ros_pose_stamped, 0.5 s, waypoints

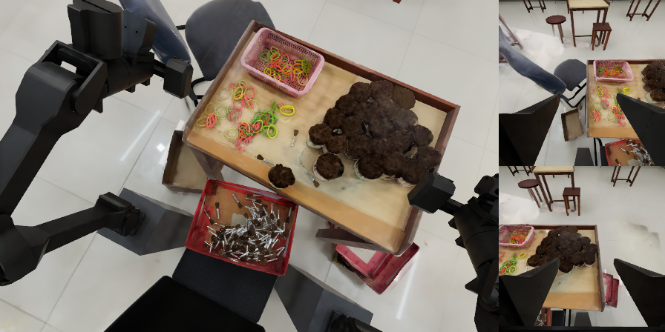R 349 -307 439, 76 -1 -65, 0 -100 1, 86. L 350 310 441, 77 1 -64, 0 -100 -1, 86. Camera 106 10 921, 22 9 -97, 44 -90 1
right_pose: {position: {x: 0.3494, y: -0.3067, z: 0.4388}, orientation: {x: 0.908, y: 0.001, z: 0.419, w: 0.004}}
right_gripper: {position: 0.0859}
left_pose: {position: {x: 0.3497, y: 0.3100, z: 0.4408}, orientation: {x: -0.905, y: 0.000, z: -0.425, w: 0.004}}
left_gripper: {position: 0.0860}

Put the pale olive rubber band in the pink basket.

left_pose: {position: {x: 0.3715, y: 0.2970, z: 0.3908}, orientation: {x: -0.936, y: 0.088, z: -0.340, w: 0.005}}
left_gripper: {position: 0.0700}
